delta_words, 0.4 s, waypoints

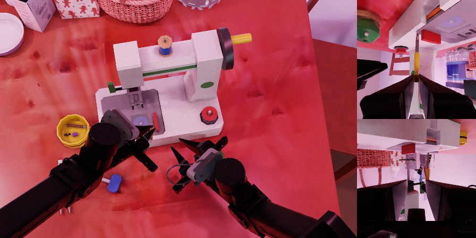R 0 976 313, -69 27 67, -70 -1 -71, 27. L -65 954 344, 61 52 60, -70 0 71, 8. Camera 1106, 0 93 36, 100 0 0

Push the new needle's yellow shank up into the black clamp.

R left 44 down 6 away 16 tipaway 3 ccw 3 tipleft 2 open 1 L left 1 up 5 away 4 tipaway 1 ccw 1 tipright 1 close 8
